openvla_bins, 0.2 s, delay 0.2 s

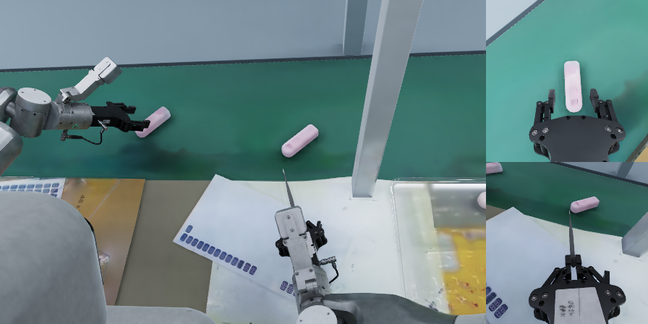R 102 114 833, -5 -55 84, 94 -31 -15, 7. L -252 -107 1041, 61 -7 79, 66 59 -46, 55. Camera 830, -13 -53 -84

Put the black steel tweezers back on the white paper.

130 140 134 130 125 135 0 128 128 128 128 128 128 200
